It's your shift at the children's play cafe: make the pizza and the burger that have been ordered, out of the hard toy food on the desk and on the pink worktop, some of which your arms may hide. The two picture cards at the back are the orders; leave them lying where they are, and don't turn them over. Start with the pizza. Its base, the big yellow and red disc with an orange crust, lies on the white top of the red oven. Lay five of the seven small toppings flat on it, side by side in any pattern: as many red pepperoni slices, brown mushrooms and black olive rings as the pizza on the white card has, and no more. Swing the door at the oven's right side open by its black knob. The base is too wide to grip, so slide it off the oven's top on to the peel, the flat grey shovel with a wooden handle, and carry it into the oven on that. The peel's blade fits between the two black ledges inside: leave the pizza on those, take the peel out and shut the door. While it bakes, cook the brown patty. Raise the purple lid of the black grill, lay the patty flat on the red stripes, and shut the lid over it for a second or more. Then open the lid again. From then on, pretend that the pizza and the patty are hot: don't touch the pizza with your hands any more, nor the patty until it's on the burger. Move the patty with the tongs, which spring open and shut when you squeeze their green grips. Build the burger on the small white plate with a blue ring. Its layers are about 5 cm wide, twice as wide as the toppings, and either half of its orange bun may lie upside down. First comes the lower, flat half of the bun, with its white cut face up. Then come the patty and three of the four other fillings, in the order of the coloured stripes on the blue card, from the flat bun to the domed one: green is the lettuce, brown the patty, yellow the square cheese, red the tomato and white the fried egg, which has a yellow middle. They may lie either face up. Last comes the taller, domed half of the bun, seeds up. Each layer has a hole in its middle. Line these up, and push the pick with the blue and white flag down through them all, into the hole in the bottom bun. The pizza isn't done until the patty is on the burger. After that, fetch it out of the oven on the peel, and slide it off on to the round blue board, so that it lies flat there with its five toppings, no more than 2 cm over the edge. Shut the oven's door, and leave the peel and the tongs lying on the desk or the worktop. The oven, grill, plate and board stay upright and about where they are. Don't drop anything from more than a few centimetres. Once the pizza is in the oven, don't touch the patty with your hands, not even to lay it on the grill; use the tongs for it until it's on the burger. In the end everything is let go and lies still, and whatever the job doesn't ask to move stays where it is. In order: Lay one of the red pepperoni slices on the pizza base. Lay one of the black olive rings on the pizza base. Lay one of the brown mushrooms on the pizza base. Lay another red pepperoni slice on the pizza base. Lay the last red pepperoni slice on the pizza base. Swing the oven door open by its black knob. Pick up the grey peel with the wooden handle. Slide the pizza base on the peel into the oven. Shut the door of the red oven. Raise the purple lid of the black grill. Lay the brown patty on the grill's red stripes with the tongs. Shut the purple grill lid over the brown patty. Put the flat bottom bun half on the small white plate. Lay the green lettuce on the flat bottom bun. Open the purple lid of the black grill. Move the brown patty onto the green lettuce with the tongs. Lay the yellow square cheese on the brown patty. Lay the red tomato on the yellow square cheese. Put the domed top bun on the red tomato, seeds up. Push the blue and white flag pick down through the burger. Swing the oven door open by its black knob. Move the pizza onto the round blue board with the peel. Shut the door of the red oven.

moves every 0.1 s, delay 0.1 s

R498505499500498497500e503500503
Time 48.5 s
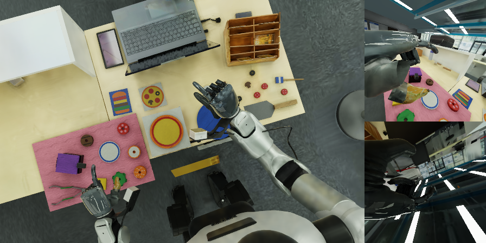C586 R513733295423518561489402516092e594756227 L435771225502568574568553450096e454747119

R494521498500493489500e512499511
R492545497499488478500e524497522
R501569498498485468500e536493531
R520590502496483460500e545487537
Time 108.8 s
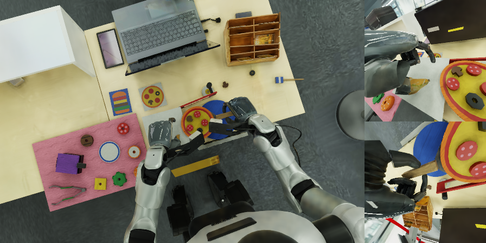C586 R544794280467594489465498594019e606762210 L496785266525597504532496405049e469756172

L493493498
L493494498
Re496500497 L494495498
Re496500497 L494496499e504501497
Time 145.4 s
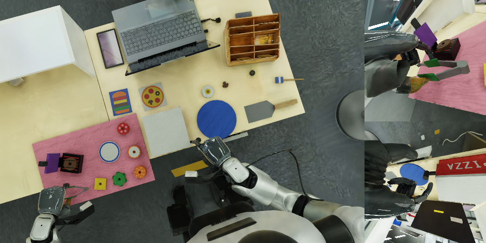C586 R520795245466594506446475581069e607762197 L389804202492600498521500402043e415723136

L494506498
L493505498
L495504499501501500500
L496504499
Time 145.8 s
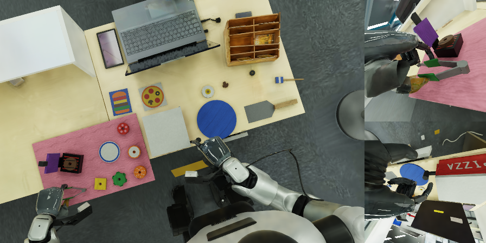C586 R520795245466594506446475581069e607762197 L387806201491600498519500402043e415725138

L497504499500501500500e498500509
L497504499e497499509
L493501501
L494501501
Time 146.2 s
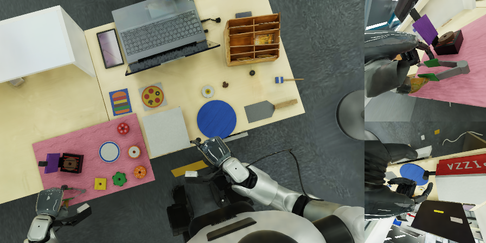C586 R520795245466594506446475581069e607762197 L385808200491600498518499402043e415726140

L498501501
hold
hold
hold
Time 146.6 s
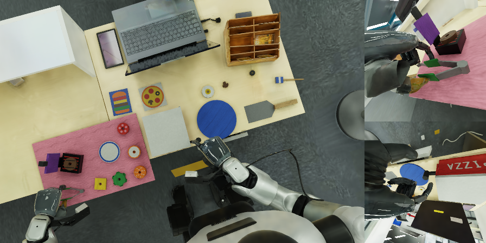C586 R520795245466594506446475581069e607762197 L385808200491600498518500402044e416727142

L501509501500502499500
L500517501
L502515504
L503509505
L501504503501501500518
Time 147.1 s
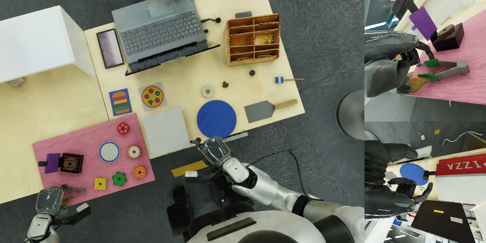C586 R520795245466594506446475581069e607762197 L384813200492600498517499401044e418731146

L501501502501501500518
L501500501500500500510
hold
hold
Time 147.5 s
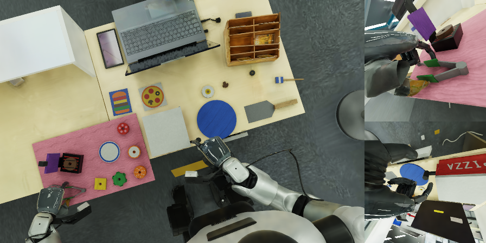C586 R520795245466594506446475581069e607762197 L385813201492600499516500401059e418731147

hold
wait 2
L498477504500501501500
L497454509
L490443512500503504492
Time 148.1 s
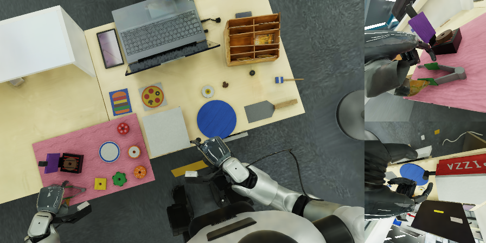C586 R520795245466594506446475581069e607762197 L385805204492600499516501401059e415725144

L489445515499505506492
L489445521500505505490e483461498
L488443524501505505492e486464502
L487440527501505506491
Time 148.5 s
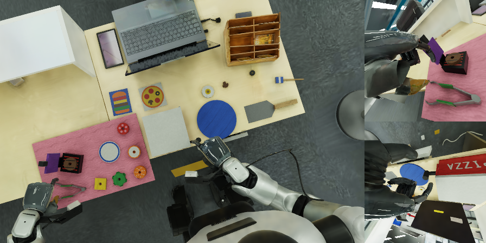C586 R520795245466594506446475581069e607762197 L382784211487599498509499400049e408711140

L489441527501505506494
L493463517502503504500
L496485507
hold
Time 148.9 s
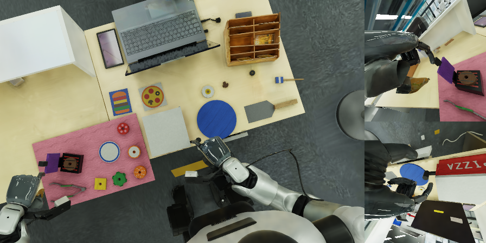C586 R520795245466594506446475581069e607762197 L379770217481598500505501400043e406704140

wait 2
L500500502e500500501
L500502505e500501505
L499503510501502501500e499503509
L499503515501503502500e499503515
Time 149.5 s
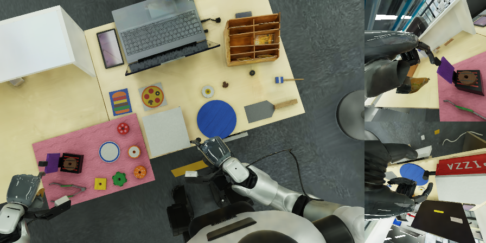C586 R520795245466594506446475581069e607762197 L379771218481598500504500400043e406704142

L498501520501504503500e498502519
L496497525502505504500e498501522
L495493527502506506500e498498524
L494490527502507507500e498495525
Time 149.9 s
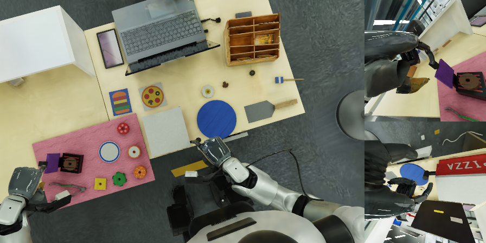C586 R520795245466594506446475581070e607762197 L378773225476597500497499400043e405705150

L491487526502506507500e498493524
L490485524501505507500e499492521
L492486519501504506500e499493516
L495489513501503504500e500495510
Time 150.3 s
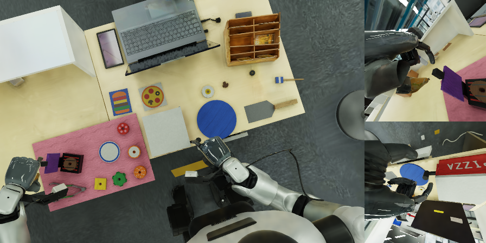C586 R520795245466594506446475581070e607762197 L375769232467594503490499401043e404703157

L498494506e500497504
L500498503
hold
hold
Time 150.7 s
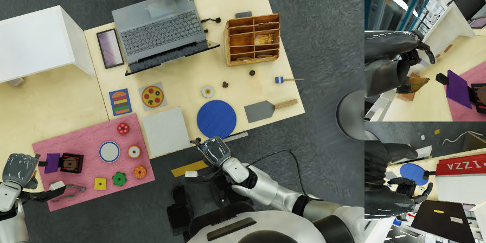C586 R520795245466594506446475581070e607762197 L374767234466594503488499401043e404702159

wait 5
L501509501
L503518502
L504522500
L503519499
L501517499e505518503
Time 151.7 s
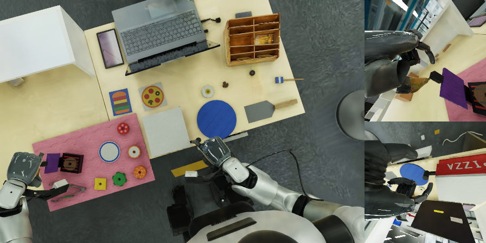C586 R520795245466594506446475581070e607762197 L375774234465594504488500401043e405706161

L501517500e506519503
L503517495499500498484
L503508497499500499484
L501501499500500500494
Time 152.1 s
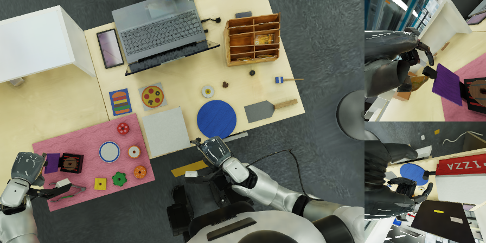C586 R520795245466594506446475581070e607762197 L375778234466594504488500401026e407710162

hold
hold
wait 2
L500500500500500500485
L500500500500500500485
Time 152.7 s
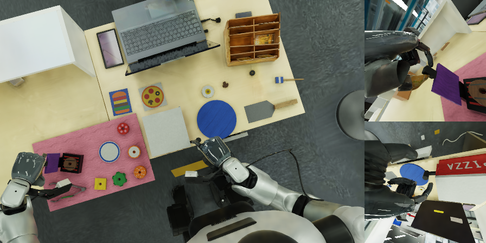C586 R520795245466594506446475581070e607762197 L375778234465594504488500401018e407710162

L500500501500500499495
hold
hold
hold
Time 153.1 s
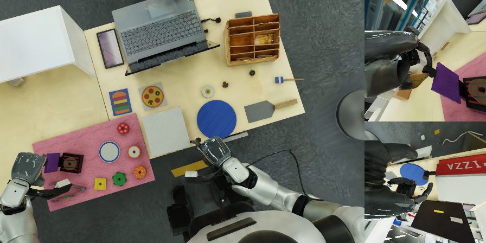C586 R520795245466594506446475581070e607762197 L375778234466594504488500401018e407710161

L500499501500500500506
L500500501
L510499498500500499500
L520498495500500498500
L530501493500501496500
L532505492499501496500
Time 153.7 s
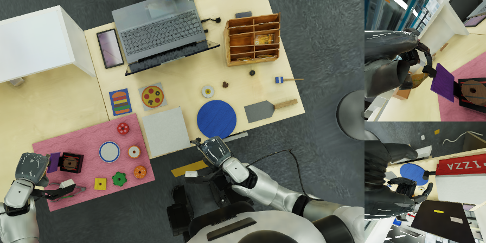C586 R520795245466594506446475581070e607762197 L382778233468595504489500401018e406708158

L533511492499501496500
L533515493499502495500
L531522494498502495500e504514494
L529526494498501496500e506518497
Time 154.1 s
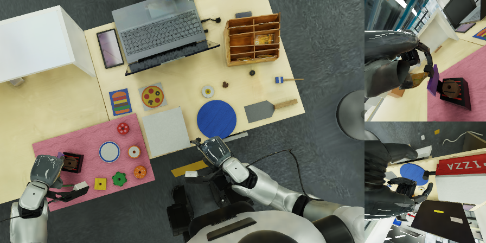C586 R520795245466594506446475581070e607762197 L393782232473596504488501401017e406710154

L528534493498501495500
L522536494498502495500
L514534497499501496500
L510530497499500497500
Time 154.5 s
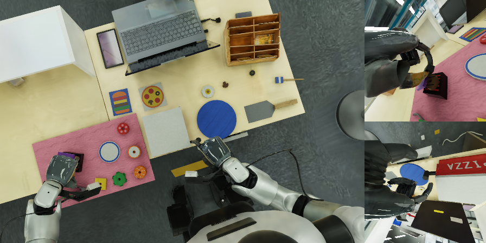C586 R520795245466594506446475581070e607762197 L402794231480598504485501401017e409716155

L505520497
L503514498498500499500
L502514498498501499500
L501510498
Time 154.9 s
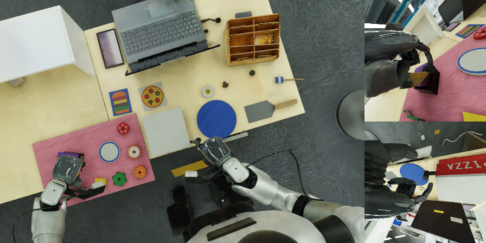C586 R520795245466594506446475581070e607762197 L403800231482598503486500401017e411721158

L501505498
L500502498500500500514
L500502498500500500512
L500502497499500500520
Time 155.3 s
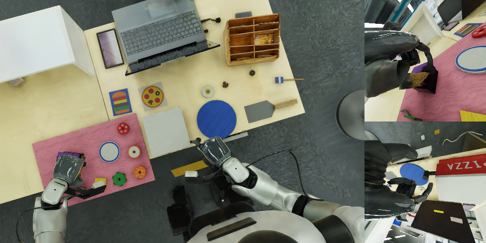C586 R520795245466594506446475581070e607762197 L403801231482598503485500401022e411721158

L499502498499500500516
L499487498500500500510
L500472499
L497478499
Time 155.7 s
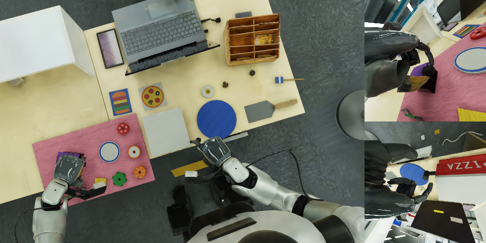C586 R520795245466594506446475581070e607762197 L405797230483599502485500401034e411720157

L495491499
hold
hold
hold
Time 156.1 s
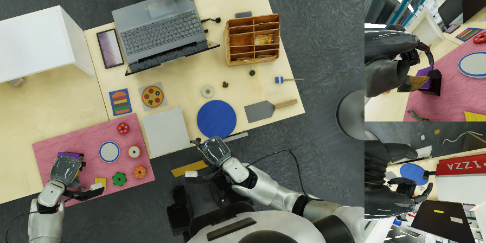C586 R520795245466594506446475581070e607762197 L403795230482598503485500401034e409718155

L514503503499498498506
L528507507499497496506
L536509508500498495508
L537510508500497495506
L537510507499497495508
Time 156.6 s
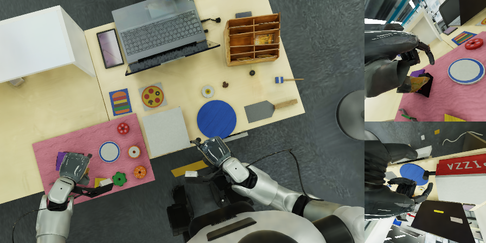C586 R520795245466594506446475581070e607762197 L415797233487599502491501400040e411720156

L537510507499497495507
L537510508500497495508
L538510508500497495506
L538509508499497495508
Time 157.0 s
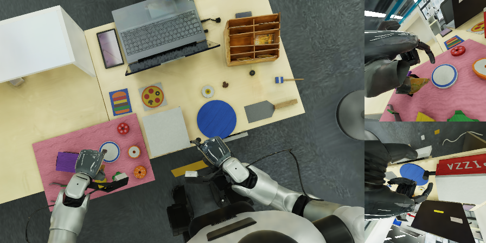C586 R520795245466594506446475581070e607762197 L429801237494600501496501400046e413725158

L538509508499497495507
L535509507500497495508e513518504
L530508506500498495506e513517503
L525507504499498496500
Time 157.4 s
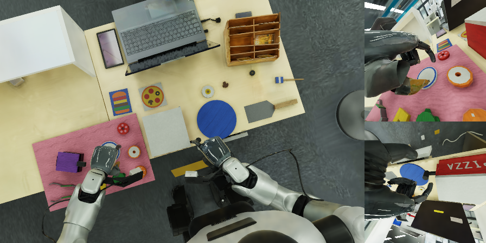C586 R520795245466594506446475581070e607762197 L441804240500600500501500400054e417730160

L515504502
L512502502500500498506
L512503502500499499506
L512503503
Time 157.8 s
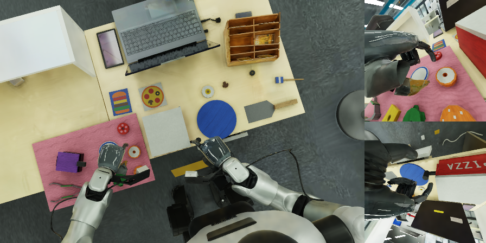C586 R520795245466594506446475581070e607762197 L446805241502600500503500400057e420733161

L511503502500499498500
L509502501
L507502501
L506502502
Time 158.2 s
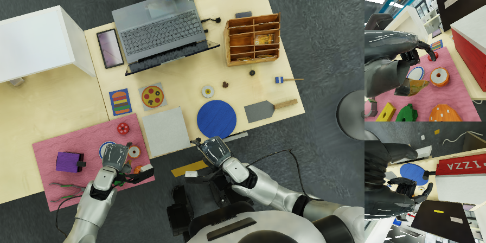C586 R520795245466594506446475581070e607762197 L450806242503600500504500400058e421734162

L507502501500500499500
L506502501
L504502500
L502502500
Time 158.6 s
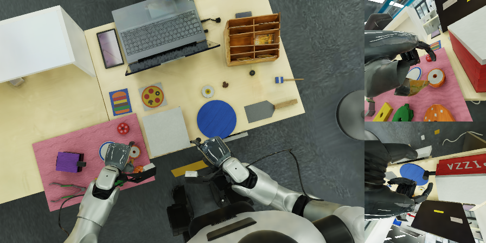C586 R520795245466594506446475581070e607762197 L452806243504600500503500400058e422735163

hold
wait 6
L501507500500504500500
L501514500500509500500
L501514502500506499500
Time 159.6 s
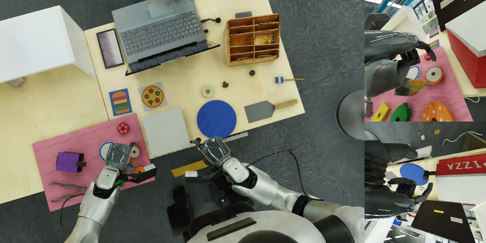C586 R520795245466594506446475581070e607762197 L452810242504600499497499400058e423736164

L501512503
L502509502
L502507501
L501503501500501500487
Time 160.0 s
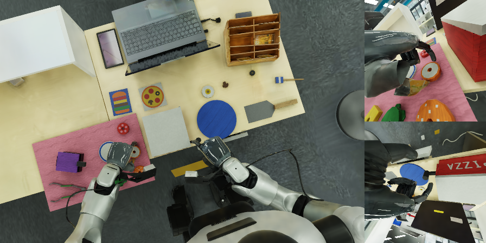C586 R520795245466594506446475581070e607762197 L452814243505600499496499400058e425738166

L501501500500501500487
L500500501500500500478
L500501501500500500484
L500500501501500500486
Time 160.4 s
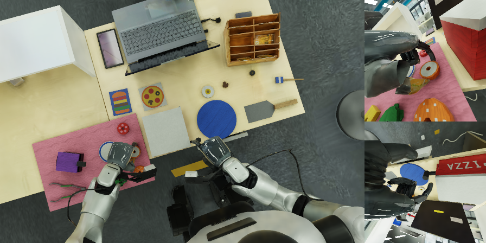C586 R520795245466594506446475581070e607762197 L453814243505600499495499400050e425738166

L500500500500500500486
L494485500500500500486
L489470500
L476465502
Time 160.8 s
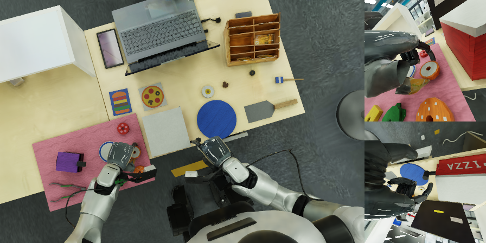C586 R520795245466594506446475581070e607762197 L452809242506600498495499400050e423736165

L467470501
L476482501
L490492502
L500498501
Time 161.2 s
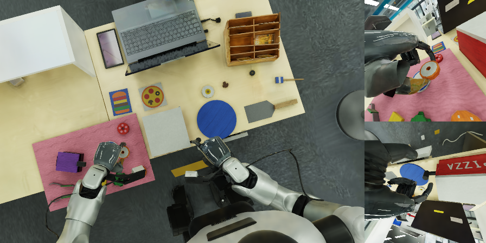C586 R520795245466594506446475581070e607762197 L443802242504600499496499400050e418731163

L501498501
L501498501
hold
hold
hold
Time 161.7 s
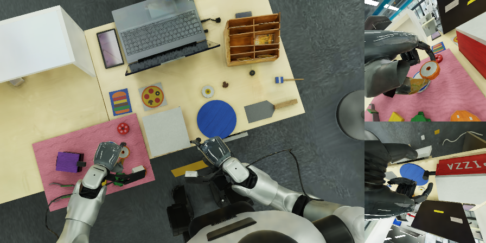C586 R520795245466594506446475581070e607762197 L444802242505600499495499400050e418730163

L496502501e500500501
L487508501e501501504
L475514502e502501507
L468516502e503502510
L466515501e504502511
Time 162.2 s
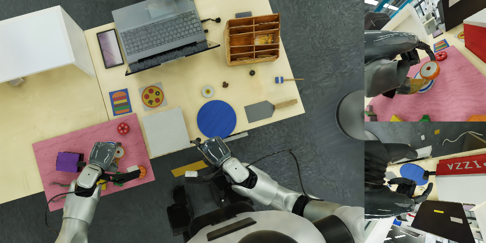C586 R520795245466594506446475581070e607762197 L435806242505600499495499400050e418731165

L471511499e503501510
L481507500e502501507
L492502501e501501503
hold
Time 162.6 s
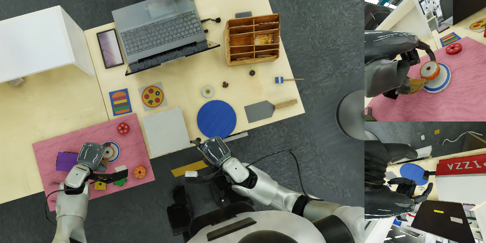C586 R520795245466594506446475581070e607762197 L426809242505600499496499400050e419731168

hold
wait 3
L502506500
L502511500
L502510500
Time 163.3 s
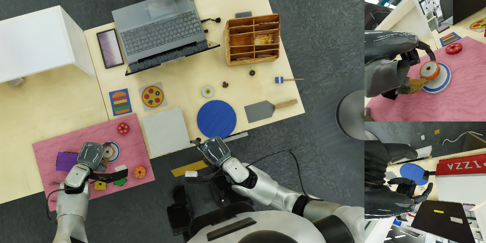C586 R520795245466594506446475581070e607762197 L426811242505600499495500400050e420732168

L502507500
L500504500500500500514
L500502499
L500501499500500500496
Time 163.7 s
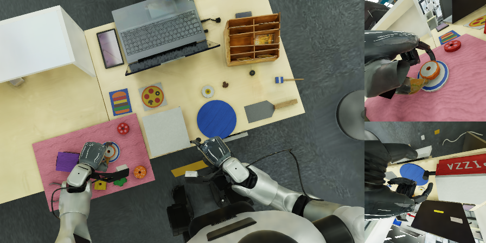C586 R520795245466594506446475581070e607762197 L427813242505600499495499400053e422733170

L499501499500500500492
hold
hold
hold
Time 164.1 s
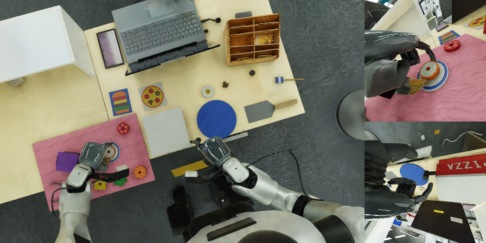C586 R520795245466594506446475581070e607762197 L427813242505600499495500400051e422733170

hold
L500500500500500501515
L500500500500500500515
L500499500500500500507
hold
L500486500
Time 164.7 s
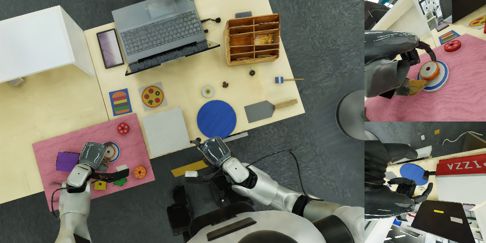C586 R520795245466594506446475581070e607762197 L427813242505600499496500400058e421732169

L500473500
L497479500
L495491501
L499498501
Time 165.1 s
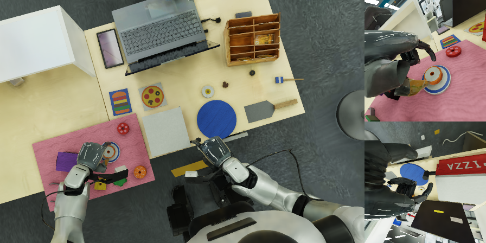C586 R520795245466594506446475581070e607762197 L427806242504600499495499400058e418729166

L500498501
L500498501
L500498501
hold
hold
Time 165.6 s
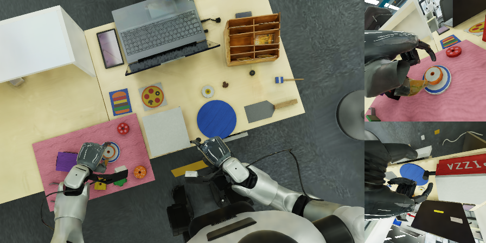C586 R520795245466594506446475581070e607762197 L427806242505600499495499400058e417729165

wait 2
L504499489500502500500
L508499478500504500500
L508500470499505500505
L508500469499505500505
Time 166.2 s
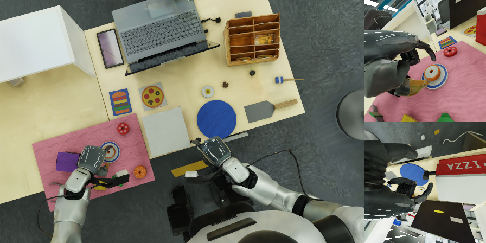C586 R520795245466594506446475581070e607762197 L430805236505600499491500400059e415727161

L508500469500505501505
L509501469499505501500
L508500471499504500500
L506500476500503500500e498497481
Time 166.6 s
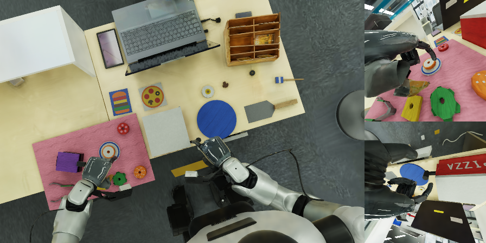C586 R520795245466594506446475581070e607762197 L434804225505600499484500401061e413725154

L505501480499503500500e500499484
L505503485
L504501489499502500505
L503500490500502500505
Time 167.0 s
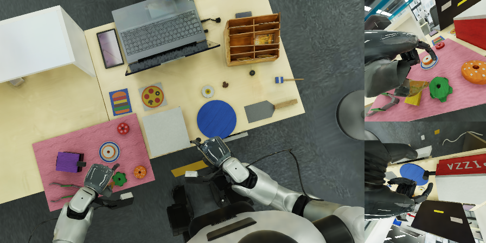C586 R520795245466594506446475581070e607762197 L436804220505600499481499402063e413724149

L503500490
L502501491
L502501492500501500500
L502501493
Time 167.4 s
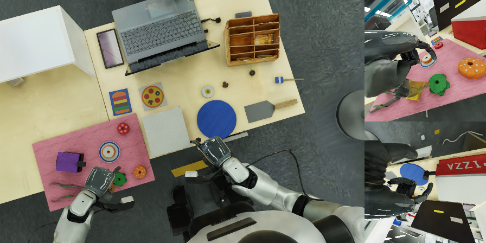C586 R520795245466594506446475581070e607762197 L436804217505600499480500402064e412722147

L503501493500502500500
L503500493
L502500494
L501501496
